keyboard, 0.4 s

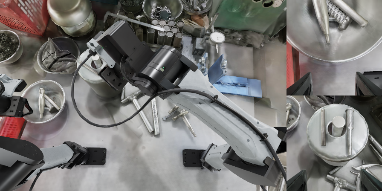R -100 427 220, -54 74 40, 60 0 80, 60. L -456 568 118, 1 100 -1, 100 -1 -4, 50. Camera 730, -1 95 30, 100 1 0

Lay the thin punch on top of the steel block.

R> a1 f1 s1
